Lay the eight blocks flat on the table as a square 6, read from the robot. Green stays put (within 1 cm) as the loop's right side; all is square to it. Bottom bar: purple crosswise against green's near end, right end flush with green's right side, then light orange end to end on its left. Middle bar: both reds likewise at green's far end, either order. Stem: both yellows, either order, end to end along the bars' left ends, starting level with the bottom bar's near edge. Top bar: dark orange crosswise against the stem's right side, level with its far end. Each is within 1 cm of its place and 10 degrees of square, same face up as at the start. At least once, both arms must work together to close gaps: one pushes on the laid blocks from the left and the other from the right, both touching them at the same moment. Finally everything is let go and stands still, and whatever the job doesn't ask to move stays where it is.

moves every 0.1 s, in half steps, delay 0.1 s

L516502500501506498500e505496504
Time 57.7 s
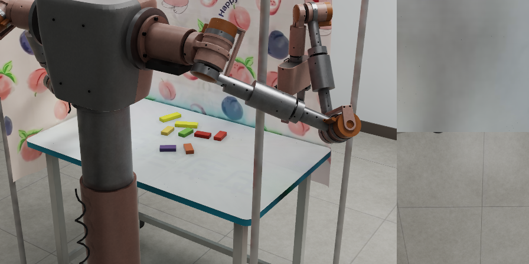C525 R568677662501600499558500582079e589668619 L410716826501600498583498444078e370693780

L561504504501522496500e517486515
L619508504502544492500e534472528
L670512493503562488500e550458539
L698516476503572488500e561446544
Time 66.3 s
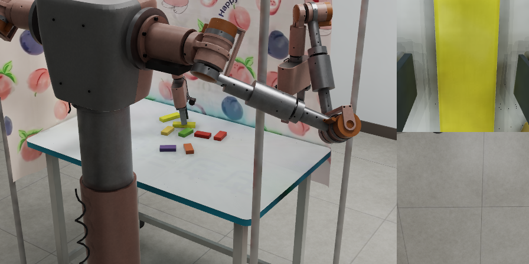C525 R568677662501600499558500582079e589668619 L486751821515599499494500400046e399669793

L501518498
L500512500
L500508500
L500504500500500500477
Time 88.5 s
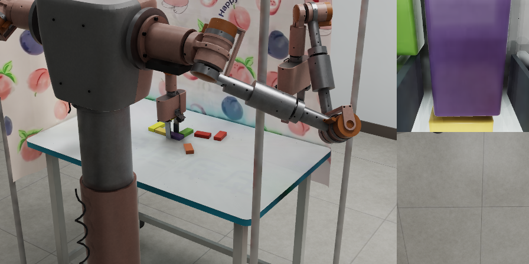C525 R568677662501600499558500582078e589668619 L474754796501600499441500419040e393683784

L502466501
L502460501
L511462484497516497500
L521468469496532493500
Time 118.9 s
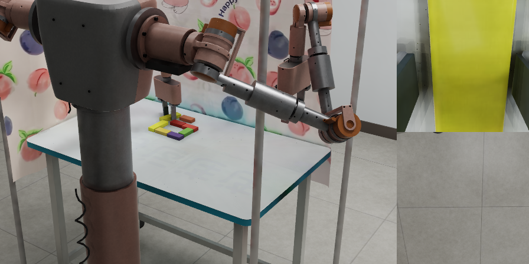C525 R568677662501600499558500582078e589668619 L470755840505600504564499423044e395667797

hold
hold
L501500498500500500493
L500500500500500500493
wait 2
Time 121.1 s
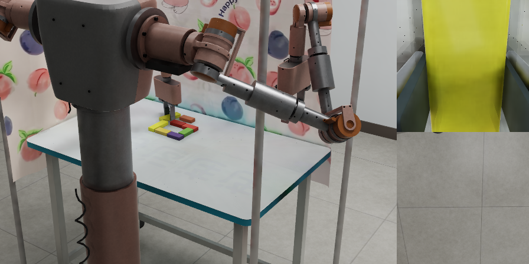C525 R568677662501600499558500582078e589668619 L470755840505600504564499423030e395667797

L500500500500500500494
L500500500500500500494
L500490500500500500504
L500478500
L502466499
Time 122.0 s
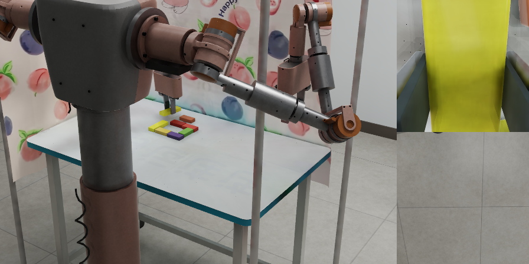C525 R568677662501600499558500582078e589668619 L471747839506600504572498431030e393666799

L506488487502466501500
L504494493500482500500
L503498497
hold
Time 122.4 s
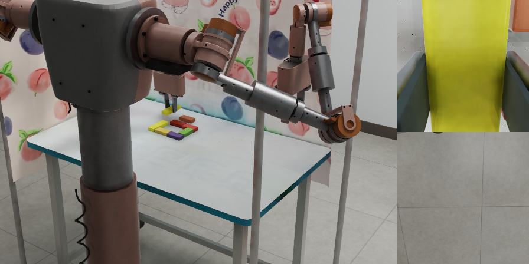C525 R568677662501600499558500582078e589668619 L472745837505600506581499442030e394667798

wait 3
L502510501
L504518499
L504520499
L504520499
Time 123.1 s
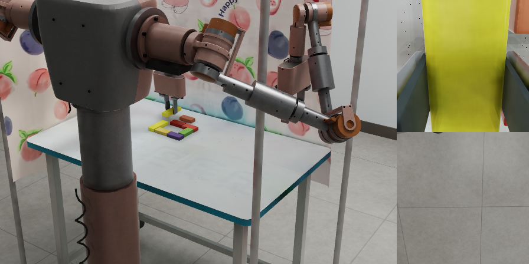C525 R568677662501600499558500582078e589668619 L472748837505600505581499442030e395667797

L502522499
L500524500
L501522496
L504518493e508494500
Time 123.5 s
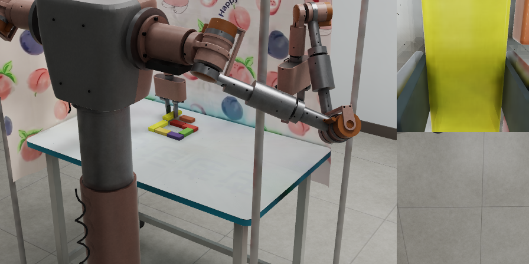C525 R568677662501600499558500582078e589668619 L473753837505600505581499442030e396667796

L506512493e506492502
L502508499
L502502501500500500514
L500500500500500500511
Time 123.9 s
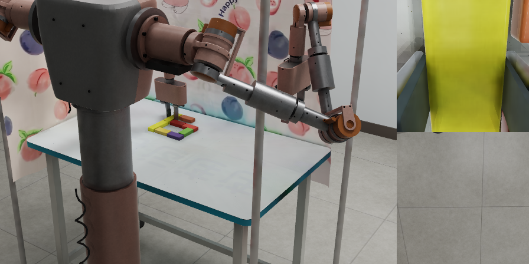C525 R568677662501600499558500582078e589668619 L473755836504600505581499442038e397667796

hold
hold
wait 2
L500490500
L500478500
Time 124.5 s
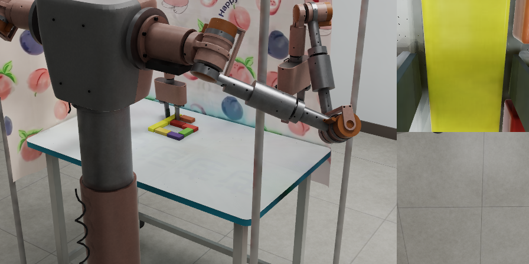C525 R568677662501600499558500582078e589668619 L473754836505600505581499442041e396667797

L502466501
L499460502
L498470493500516500512
L494482486499532502512
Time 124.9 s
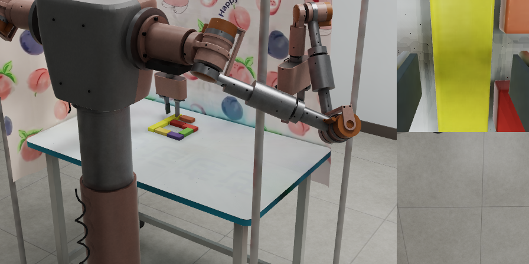C525 R568677662501600499558500582078e589668619 L473747836505600505578499438049e394666798

L489484478498536501516
L488480476498536501513
L487480473499538502517
L485480471500538500513
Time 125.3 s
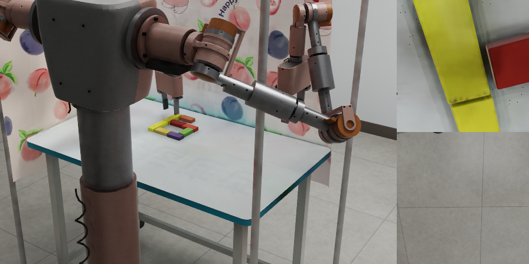C525 R568677662501600499558500582078e589668619 L471742830505600503555500417077e390667800

L485480471499536502500e477518500
L485482473499536502500e485518496
L487482472498536499500
L487480472498536501500
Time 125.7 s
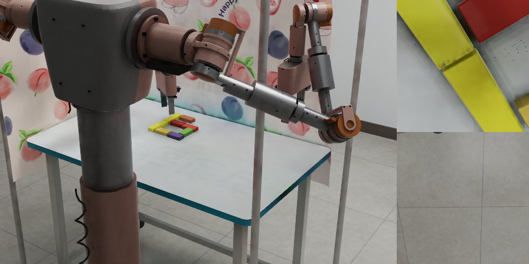C525 R568677662501600499558500582078e589668619 L468739825505600501533499406078e386669801

L485480473499536502500
L487480472499538502500e488512497
L489484478499538502500e494514492
L493488481500536500500
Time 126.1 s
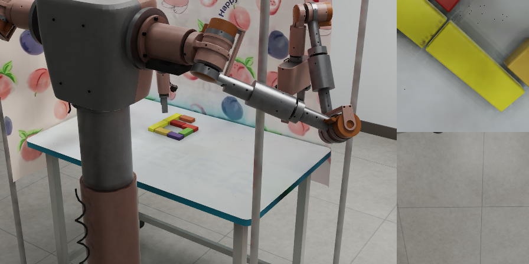C525 R568677662501600499558500582078e589668619 L465735819503600499502499400078e383669802

L496494491500520500500
hold
hold
hold
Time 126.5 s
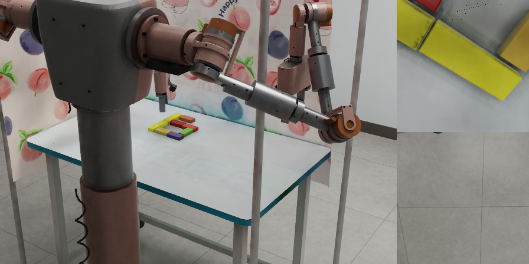C525 R568677662501600499558500582078e589668618 L465734819504600499497500400078e383670802

hold
R500502500e499502498
R498510501501500502500e495506488
R493522502500500506500e492510475
R491534502500502508500e488514461
R491544502502502509500e483518450
R492554500501502511500e478518438
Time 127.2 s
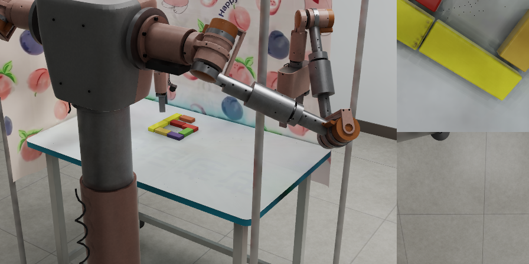C525 R567684663496600501557502582078e586670611 L465734819504600499497499400078e383670802

R492562498501502511500e475516427
R496570493502502509500e469512417
R499578487502502507500e465506409
R506584479e463498403
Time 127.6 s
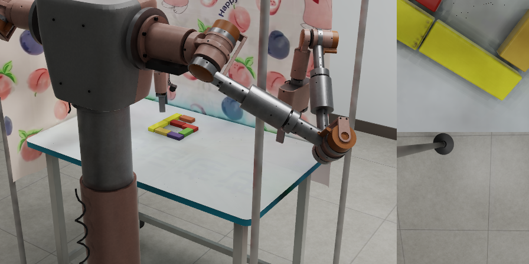C525 R566697662489599503557504582078e581672596 L465734819504600499497499400078e383670802

R513588468e462488398
R518592457498498499500e460476396
R523596446499494496500e460464396
R526596435496492491500e462450398
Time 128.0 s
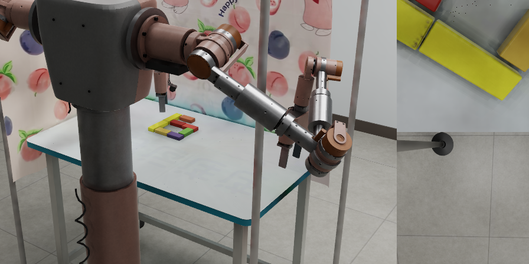C525 R569716656490599504555502583078e574668576 L465734819504600499497499400078e383670802

R532592422493488488500e468438406
R535588412494482486500e472428413
R535582404492478485500e476418423
R533574397490472485500e485412436
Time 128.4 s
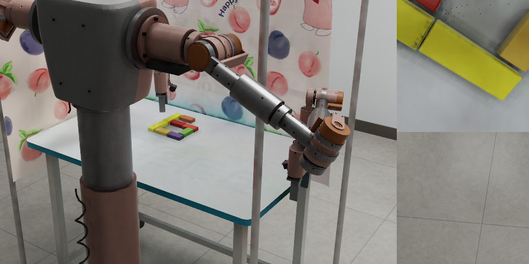C525 R577736638501600500541499591078e567652558 L465734819504600499497499400078e383670802

R532566393488466484500e490406447
R525556393488462484500e497404460
R520548398487458486500e504404472
R515540402488454490500e509408484
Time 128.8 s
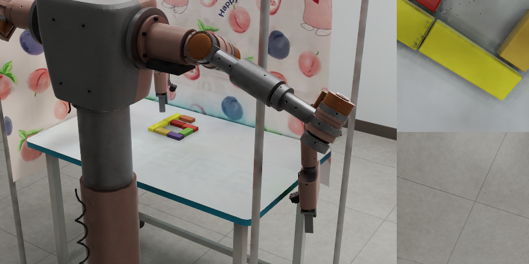C525 R582746620512599496517502598078e567636550 L465734819504600499497499400078e383670802

R507534408489450495500e514412494
R498528416488450497500e520418503
R490522425490450499500e523428513
R483520435493450502500e524434517
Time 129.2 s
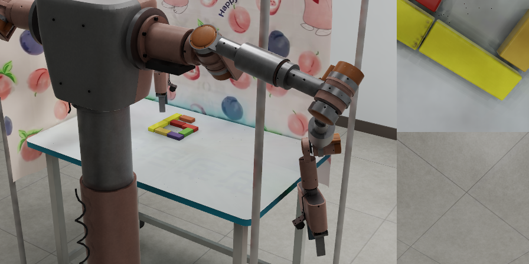C525 R583752604517598495480508598078e570620550 L465734819504600499497499400078e383670802

R475518441495454505500e525444521
R471514448494456507500e526454526
R469512456495460509500e526462526
R469510462497466510500e522470525
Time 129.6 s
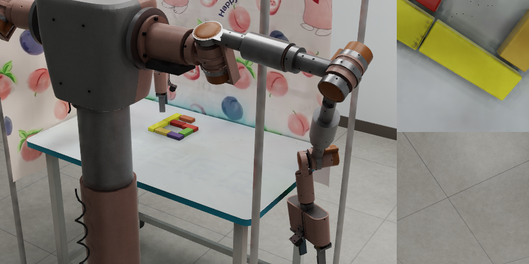C525 R577755594514599498450509586078e575610554 L465734819504600499497499400078e383670802

R469506469498470508500e519476522
R473504476498476506500e516484519
R480504482498482506500e511490513
R490502491499490504500e506494508
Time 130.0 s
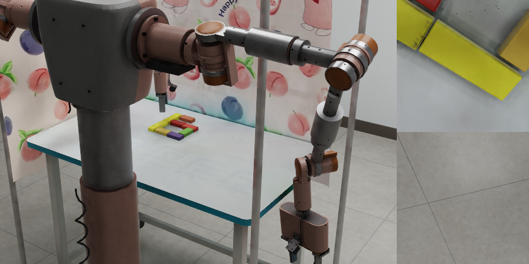C525 R572756589510600499434507575078e578606558 L465734819504600499497499400078e383670802

R495500495e503496503
hold
hold
hold
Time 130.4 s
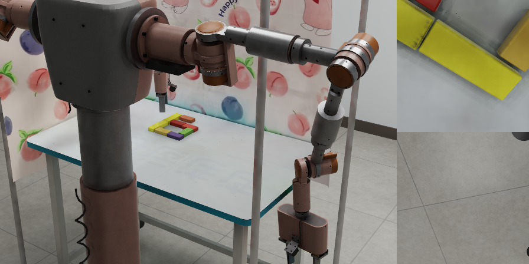C525 R572756588509600498434507575078e578606558 L465734819504600499497499400078e383670802

hold
R494500498502504501500e497500497
R485502496503514503500e489504489
R467506491502530507500e476510475
R449508490504548509500e463516463
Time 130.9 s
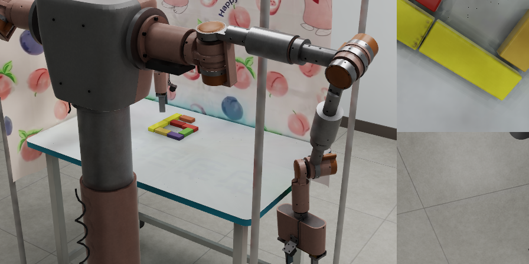C525 R568756588506600499442504581078e575607555 L465734819504600499497499400078e383670802

R432510492507562512500e449520453
R417512494508574515500e434524445
R401512504509584519500e421530439
R389510517510594524500e409536438
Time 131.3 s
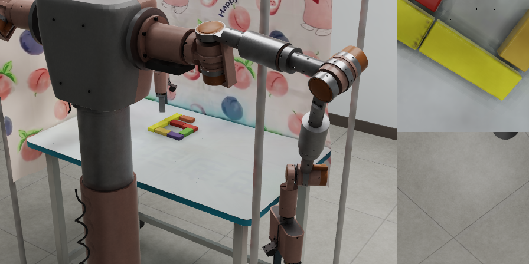C525 R553758587497600503491496600078e563612545 L465734819504600499497499400078e383670802

R381508533511604528500e395542438
R375506553511612534500e383546443
R376502572512618539500e373552450
R381494592513620543500e362554460
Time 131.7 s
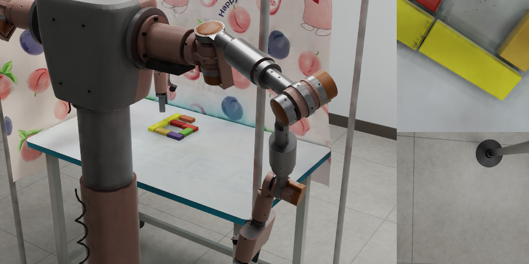C525 R528760597482596520568497573078e540621534 L465734819504600499497499400078e383670802

R391486609513622549500e352558472
R403476627516624556500e348560485
R418466637516624561500e345558499
R437456644519622565500e342556515
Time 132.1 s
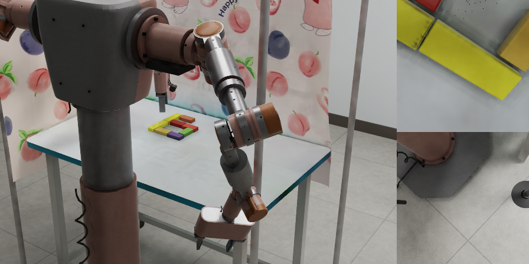C525 R506754625478582553592536483078e507633532 L465734819504600499497499400078e383670802

R456448650523618568500e344556530
R474442646525612573500e349552543
R493436639531606575500e356548556
R510432627533600576500e363540566
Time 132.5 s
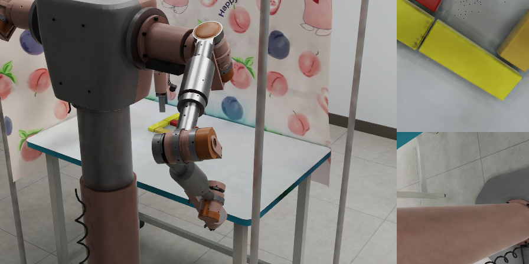C525 R502743651491564577535574443078e481642538 L465734819504600499497499400078e383670802

R522432614535594576500e374534573
R534432601538584573500e385530578
R538436587539576569500e397524581
R542440572539568563500e409518581
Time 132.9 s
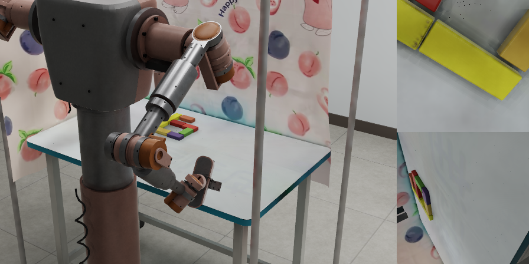C525 R509729674519541589451583472078e455649554 L465734819504600499497499400078e383670802

R542448557538560558500e423512576
R540454544536552551500e435508571
R534462534532542542500e448504562
R529470524526532534500e459502551
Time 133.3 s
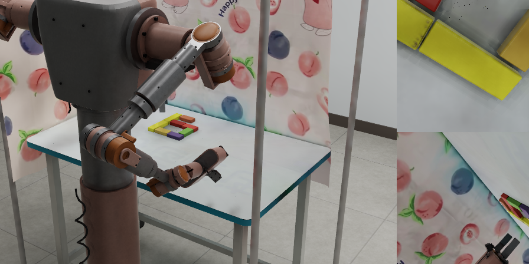C525 R516721681536530588424564509078e444650566 L465734819504600499497499400078e383670802

R522480517518524524500e471500538
R512488510511514513500e483500522
R505494504505506505500e493500509
hold
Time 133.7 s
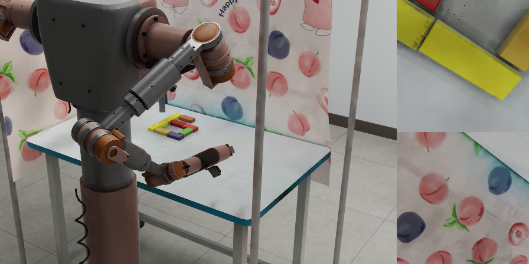C525 R519718684543527586419553524078e439650572 L465734819504600499497499400078e383670802

hold
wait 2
R499500504501498498500e502504501
R493498517502494499500e503512503
R484498535505490497500e506524508
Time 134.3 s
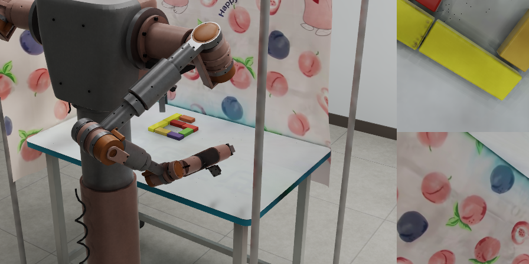C525 R518717685542526587419553523078e440652573 L465734819504600499497499400078e383670802

R477496554505486495500e509536513
R470492571508484494500e514546518
R461488587510478492500e518556524
R450488598513474491500e523566531
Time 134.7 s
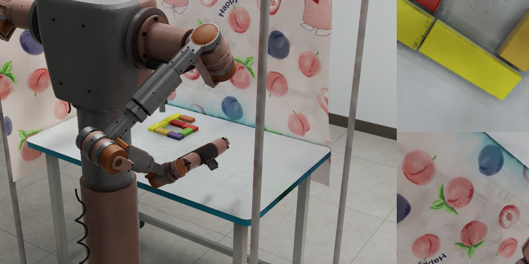C525 R512716699532519593418555517078e442661576 L465734819504600499497499400078e383670802

R442488606511470489500e527572539
R432488612511466489500e531576546
R426486617511462484500e535578553
R418490616509460484500e542580559
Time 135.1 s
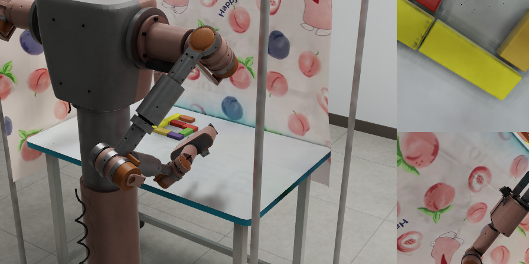C525 R499714721510510599421561502078e448675585 L465734819504600499497499400078e383670802

R414494615507458481500e546578567
R411500612503458480500e550576574
R412508607500458477500e555570579
R416516601497458472500e560566585
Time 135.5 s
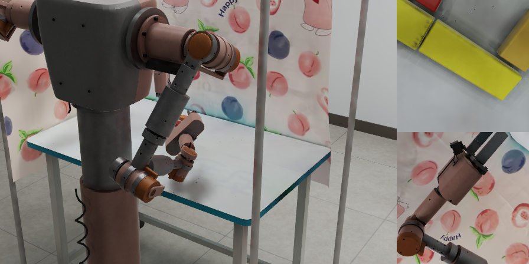C525 R480714744480508598432571481078e458690600 L465734819504600499497499400078e383670802

R426526594492460469500e562560590
R437532586490464468500e564552592
R453540580487466465500e565542595
R469548576485470463500e566534597
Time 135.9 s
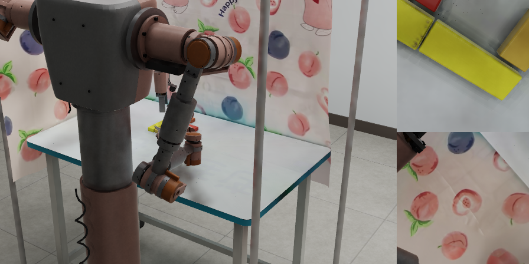C525 R466721762458523588457580459078e471701618 L465734819504600499497499400078e383670802

R492550573484476460500e566526597
R509550567482482462500e566518593
R528546564482486460500e564510590
R544540560482490460500e559502587
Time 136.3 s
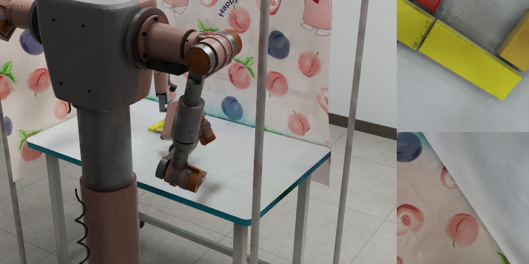C525 R467732775456546577486582444078e483705636 L465734819504600499497499400078e383670802

R557534557484496460500e554496581
R564526553485498463500e551492572
R568518546488500468500e546490567
R569510542490504470500e540488557
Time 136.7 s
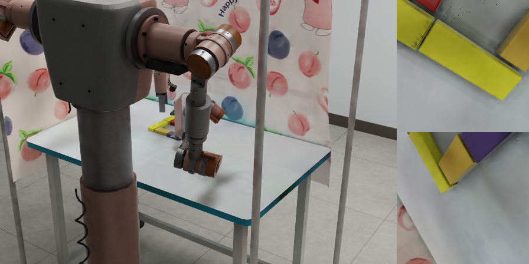C525 R480738786469564570508575435078e494704651 L465734819504600499497499400078e383670802

R563506534490504475500e534488549
R552500529493504479500e527488539
R540498521496504484500e520492526
R524498511498502491500e511496513
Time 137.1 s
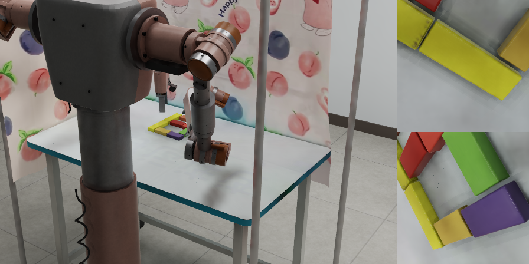C525 R490739792481571568517570431078e499702659 L465734819504600499497499400078e383670802

R509500505e505498505
hold
hold
hold
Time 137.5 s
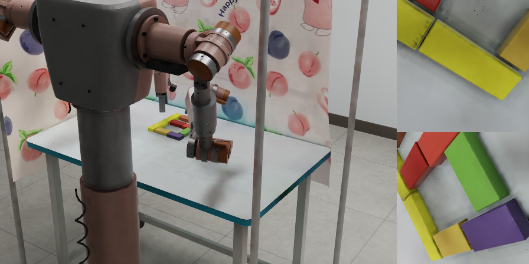C525 R491739792482572567517570430078e501701662 L465734819504600499497499400078e383670802

hold
R482514514e508496510
R454542537e521490529
R450552538e524488532
R474532518e514492518
R495508505
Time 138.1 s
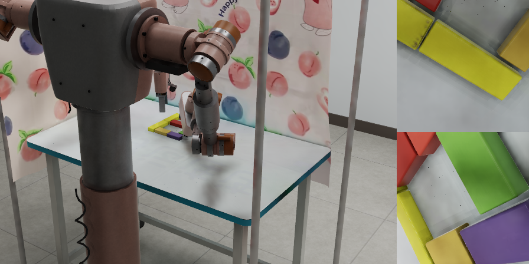C525 R484747797483572567517569430078e503700665 L465734819504600499497499400078e383670802

hold
hold
hold
L492506506500510500500
L486514513502518501500
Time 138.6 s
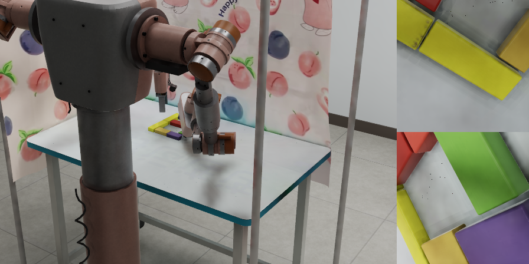C525 R484747798483572567517569430078e504700665 L464735819503600499493499400078e382670802

L483518516501520502500
L484518514499522502500e493512494
L484518514499522502500e492516492
L484520514500520500500
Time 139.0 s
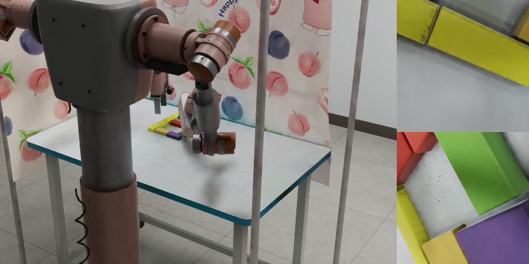C525 R484747798483572567517569430078e504700665 L461738822502600499476500403078e380671802

L484520512500520500500
L484522514499522502500
L486522515501522502500
L486522513502520501500e494514492
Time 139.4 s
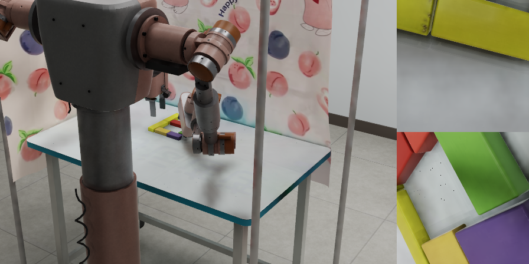C525 R484747798483572567517569430078e504700665 L458743824501600499461500408078e379672802

L487522511500522500500e495516488
L490526508500520500500
L495516505500512500500
L495514503499512502500
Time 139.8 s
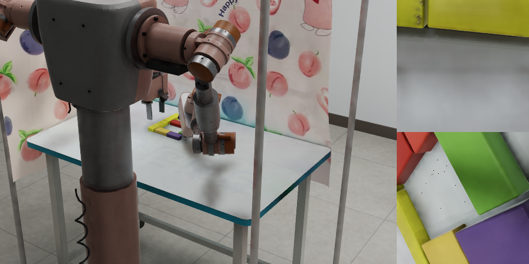C525 R484747798483572567517569430078e504700665 L456746826501600499449500414078e378673801

L497518503499516502500
L497518503500512500500e503512490
L498516501e502516486
L500516500
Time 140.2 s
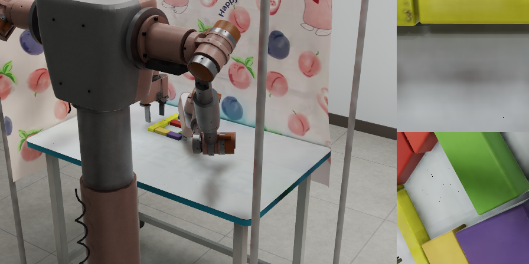C525 R484747798483572567517569430078e504700665 L455750827501600499442500419078e378674800

L501516498
L500510500
L500508500
L500510500
